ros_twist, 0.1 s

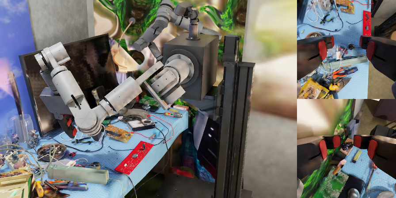R 187 -531 88, -48 -21 -85, -35 94 -3, 21. L 384 366 169, -5 -50 -87, -100 2 5, 106. Camera -420 1593 866, 35 -87 -34, -93 -37 0

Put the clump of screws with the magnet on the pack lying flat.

right_twist: {linear: {x: 0.003, y: -0.005, z: 0.002}, angular: {x: 0.00, y: 0.00, z: 0.00}}
right_gripper: {position: 0.012}
left_twist: {linear: {x: 0.000, y: 0.000, z: 0.000}, angular: {x: 0.00, y: 0.00, z: 0.00}}
left_gripper: {position: 0.106}
